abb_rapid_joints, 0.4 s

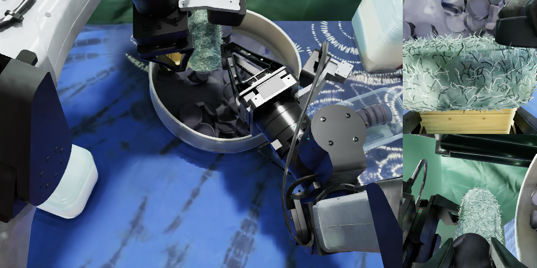R joints 9 91 14 77 -22 81, 354 -83 166, 86 50 0, 9 -14 -99, 30. L joints -23 125 122 -82 14 65, 389 -9 153, -2 -26 -97, -100 -3 2, 68. Camera 1 0 715, 41 -6 -91, -3 -100 5
T_ROB_R: MoveAbsJ [8.6,90.9,13.7,77.3,-21.6,80.6], vmax, fine, tool0;
T_ROB_R: g_MoveTo 30.5;
T_ROB_L: MoveAbsJ [-23.2,125.0,121.5,-81.6,14.0,64.7], vmax, fine, tool0;
T_ROB_L: g_MoveTo 68.5;

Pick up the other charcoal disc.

T_ROB_R: MoveAbsJ [4.9,60.4,8.6,39.5,-27.5,69.4], vmax, fine, tool0;
T_ROB_R: g_MoveTo 0.0;
T_ROB_L: MoveAbsJ [-23.3,125.1,121.9,-81.9,13.6,64.4], vmax, fine, tool0;
T_ROB_L: g_MoveTo 27.8;
